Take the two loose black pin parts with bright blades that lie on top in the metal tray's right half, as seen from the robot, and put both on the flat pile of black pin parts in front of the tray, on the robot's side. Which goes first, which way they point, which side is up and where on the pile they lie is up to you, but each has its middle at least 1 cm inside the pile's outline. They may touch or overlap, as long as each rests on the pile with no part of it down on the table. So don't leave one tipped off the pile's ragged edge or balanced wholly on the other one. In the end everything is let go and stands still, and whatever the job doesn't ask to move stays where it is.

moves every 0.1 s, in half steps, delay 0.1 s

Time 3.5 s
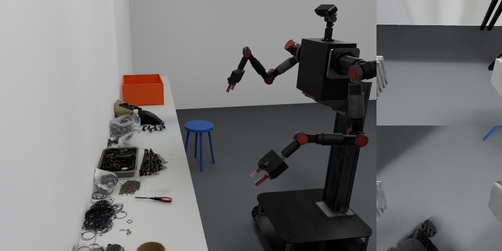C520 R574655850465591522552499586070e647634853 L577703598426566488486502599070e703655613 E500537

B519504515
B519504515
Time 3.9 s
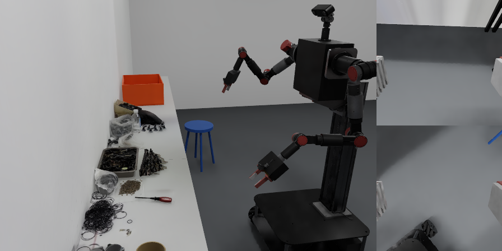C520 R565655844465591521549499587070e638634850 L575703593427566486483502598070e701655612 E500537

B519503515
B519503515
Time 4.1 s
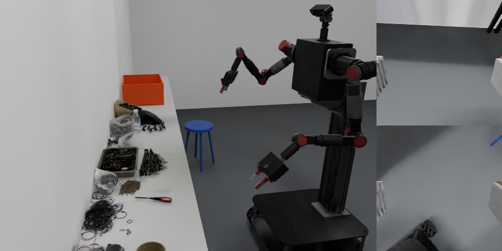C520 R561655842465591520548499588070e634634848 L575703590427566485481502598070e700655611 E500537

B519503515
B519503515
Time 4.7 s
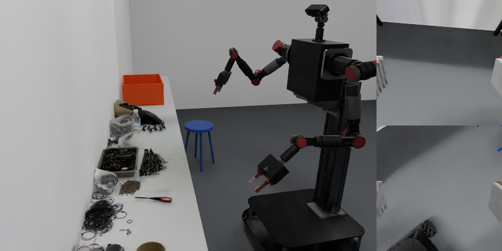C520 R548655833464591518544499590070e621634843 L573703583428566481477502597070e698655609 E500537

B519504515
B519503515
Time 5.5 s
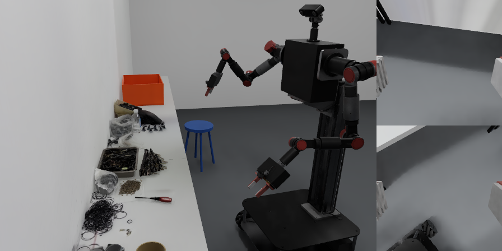C520 R532655821463591516539499592070e604634835 L572703573429566477471502596070e694655606 E500537

B519503515
B519503515
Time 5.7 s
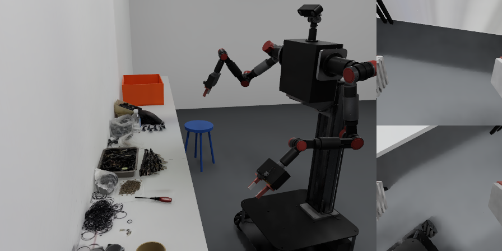C520 R528655818462591516537499593070e600634833 L571703570429566476470502595070e693655605 E500537

B519503515
B519503514
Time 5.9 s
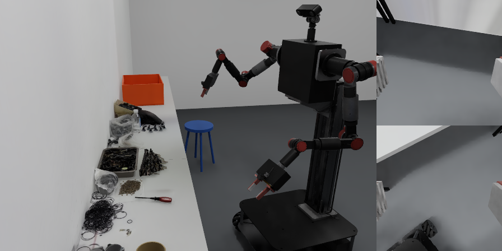C520 R524655815462591515536499593070e595634831 L571703568430566475469502595070e693655605 E500537

B519503515
B519503515
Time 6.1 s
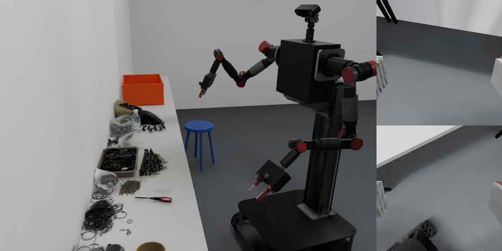C520 R520655812462591515534499594070e591634829 L571703565430566474467502594070e692655604 E500537

B519503515
B519504515
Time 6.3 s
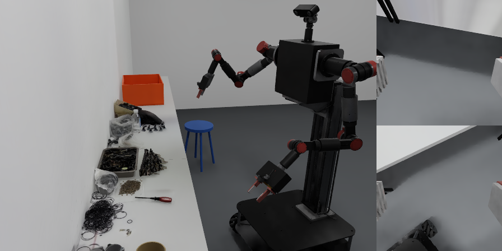C520 R516655808462591514533499594070e587634826 L570703563430566473466502594070e691655603 E500537

B519504515
B519503515
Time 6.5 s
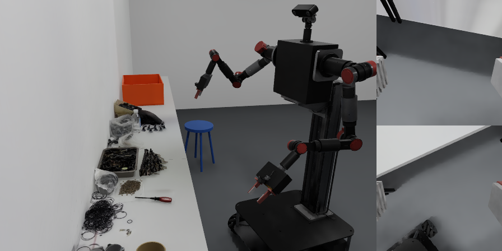C520 R512655805462591514532499595070e583634824 L570703560431566472465502593070e690655602 E500537

B519503515
B519503515
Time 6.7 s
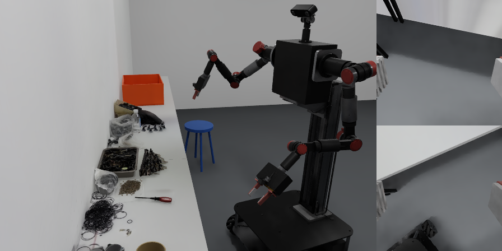C520 R509655801461591513530499595070e579634822 L570703557431566471463502593070e690655601 E500537

B519503515
B520503515
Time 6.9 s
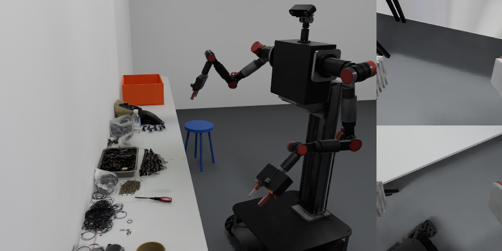C520 R505655798461591512529499596070e575634819 L570703555432566470462502592070e689655600 E500537

B520503515
B520503515
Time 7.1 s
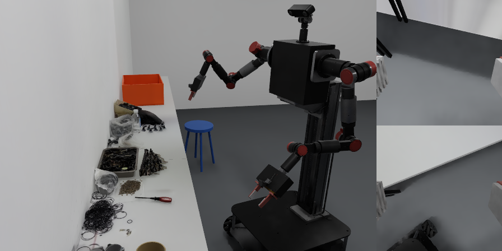C520 R502655794461591512527499596070e572634817 L570703552432566469460502592070e688655600 E500537

B519503515
B519503515
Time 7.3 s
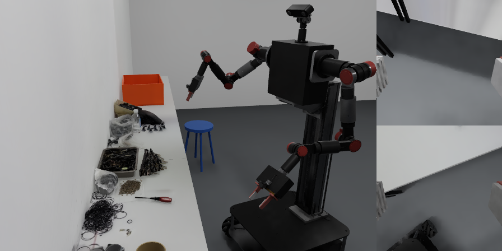C520 R498655791461591511526499597070e568634814 L570703550432566468459502591070e687655599 E500537

B519503515
B519503515
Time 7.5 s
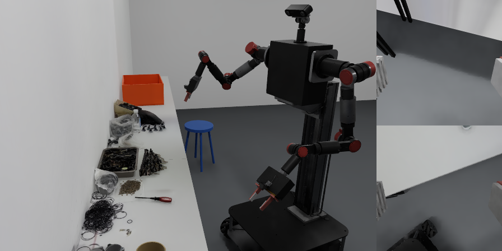C520 R494655787461591511525499597070e564634811 L570703547433566467458502591070e687655598 E500537

B519503515
B519503515
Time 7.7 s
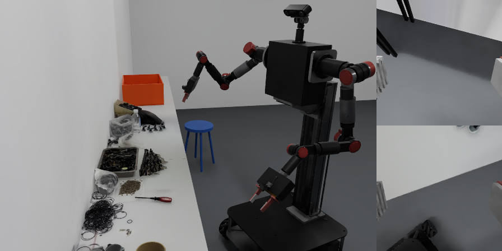C520 R491655783461591510523499597070e560634809 L570703544433566466456502590070e686655597 E500537

B519503515
B519503515
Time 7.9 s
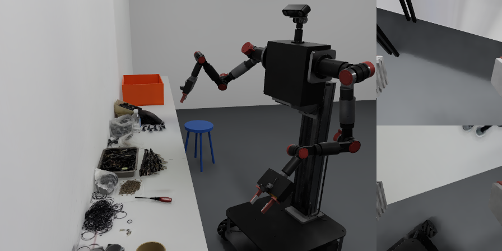C520 R488655779460591509522499598070e556634806 L570703542434566465455502589070e685655596 E500537

B519503515
B519503515
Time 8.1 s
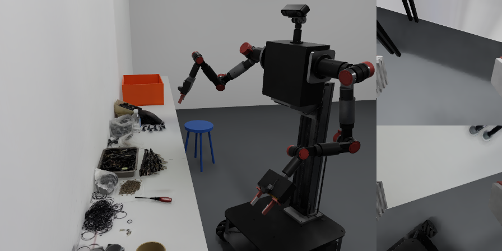C520 R484655776460591509520499598070e552634803 L570703539434566464454502589070e685655595 E500537

B519503514
B519503514
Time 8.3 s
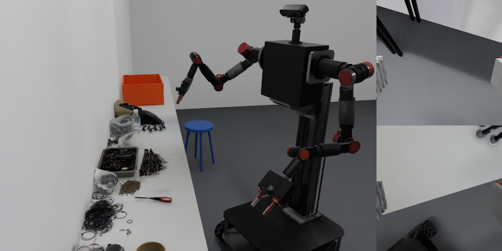C520 R481655772460591508519499598070e549634800 L571703537435566463453502588070e684655594 E500537

B519503515
B519503515
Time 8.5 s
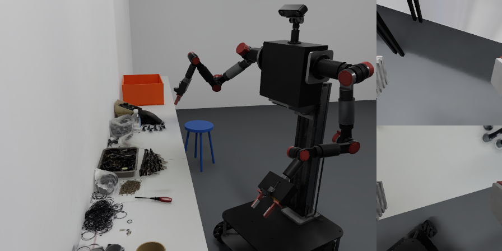C520 R478655768460591508518499598070e545634797 L571703534436566462451502587070e683655593 E500537

B519503515
B519503515
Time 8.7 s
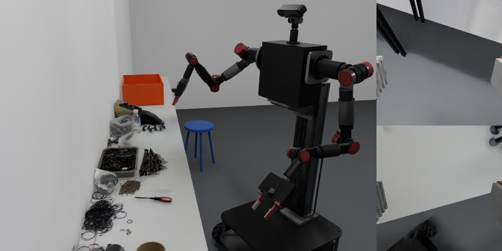C520 R475655764460591507516499599070e542634794 L571703532436566461450502587070e683655592 E500537

B519503515
B519503515
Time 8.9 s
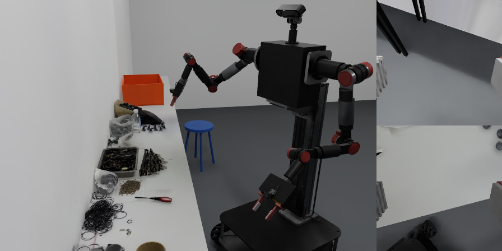C520 R472655760460591507515499599070e538634791 L571703529437566460449502586070e682655591 E500537

B519503515
B519503515
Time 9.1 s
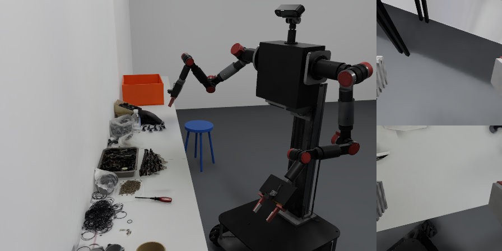C520 R469655756460591506513499599070e535634788 L572703527437566459448502585070e681655591 E500537

B519502515
B519502515
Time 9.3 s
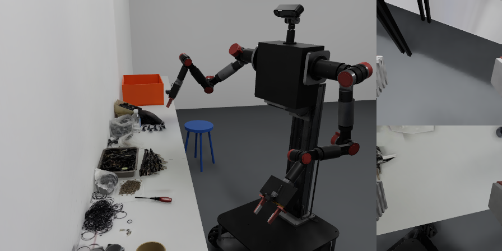C520 R466655752460591505512499599070e531634785 L572703524438566459446502584070e681655590 E500537

B519502515
B520503515
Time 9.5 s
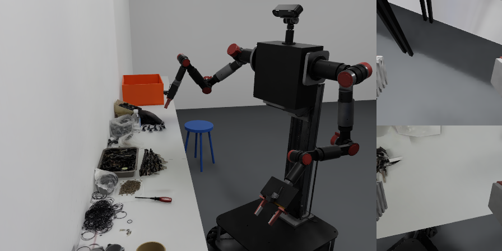C520 R463655748460591505510499599070e528634782 L572703522438566458445502584070e680655589 E500537

B520503515
B520503515
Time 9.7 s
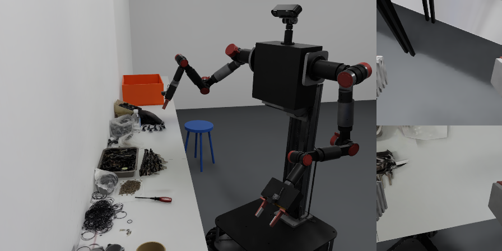C520 R460655744459591504509499600070e524634779 L573703519439566457444502583070e680655588 E500537

B519503515
B519503515
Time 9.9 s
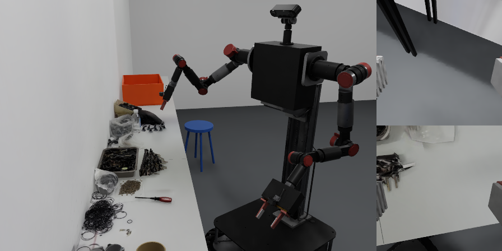C520 R457655740459591504507499600070e521634776 L573703516440566456443502582070e679655587 E500537

B519503515
B519503515
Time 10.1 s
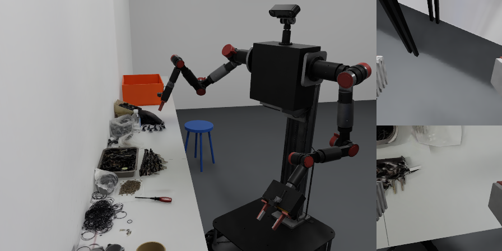C520 R454655735459591503506499600070e518634772 L574703514440566455441502581070e679655586 E500537

B519503515
B519503515
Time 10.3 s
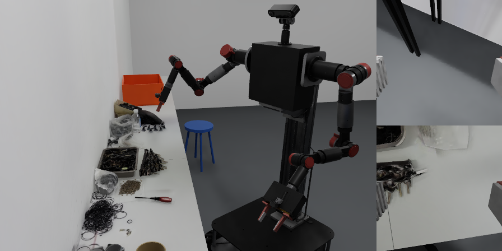C520 R452655731459591502504499600070e514634769 L574703511441566454440502580070e678655585 E500537

B519502515
B519502515
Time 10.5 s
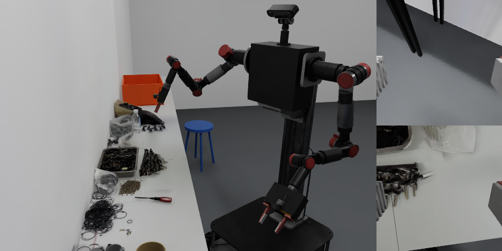C520 R449655727459591502503499600070e511634766 L575703509442566453439502579070e678655584 E500537

B519502515
B519503515
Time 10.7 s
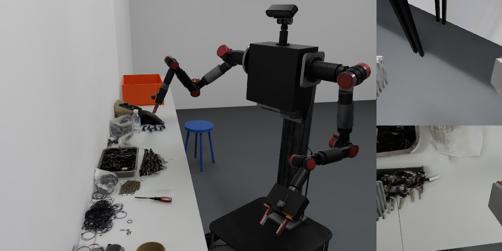C520 R446655722459591501502499600070e508634762 L575703507442566452438502578070e677655583 E500537

B519503515
B519503515
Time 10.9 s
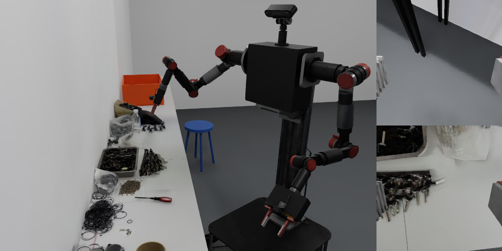C520 R444655718459591501500499600070e505634759 L576703504443566452437502577070e677655582 E500537

B519503515
B519503515
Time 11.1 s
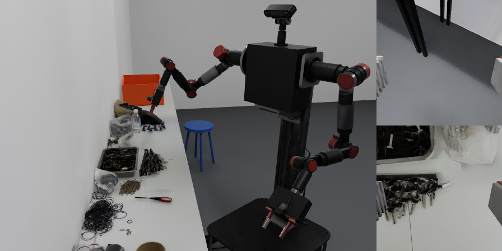C520 R441655714459591500499499600070e502634755 L577703502444566451436502576070e676655581 E500537

B519503515
B519502515
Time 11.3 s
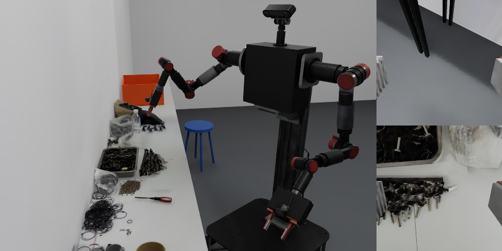C520 R439655709459591499497499600070e499634752 L578703499445566450435502576070e676655580 E500537

B519502515
B519502515
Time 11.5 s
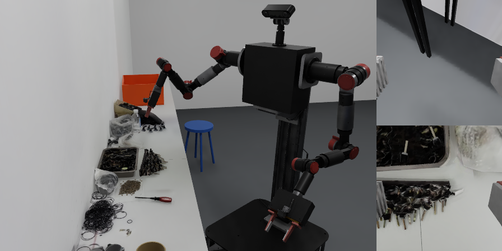C520 R437655705459591499496499600070e496634748 L578703497445566449433502575070e675655579 E500537

B519503515
B519503515
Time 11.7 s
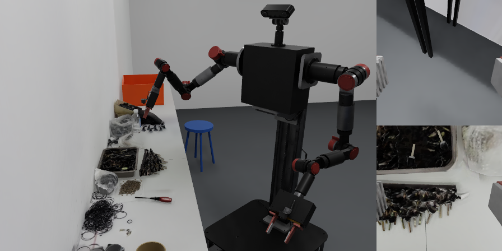C520 R435655700459591498494499600070e493634744 L579703494446566448432502574070e675655578 E500537

B520503515
B520502515
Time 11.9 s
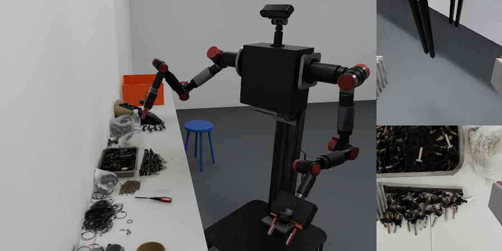C520 R432655696459591498493499600070e491634741 L580703492447566447431502573070e675655577 E500537

B520502515
B519502515
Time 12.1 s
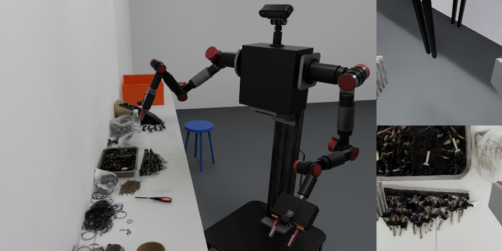C520 R430655691459591497491499600070e488634737 L581703489448566447430502572070e674655576 E500537

B519503515
B519503515
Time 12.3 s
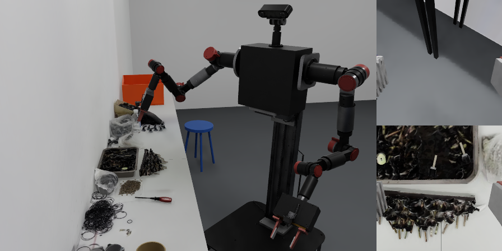C520 R428655686459591496490499599070e485634733 L582703487448566446429502571070e674655575 E500537

B519503515
B514502510
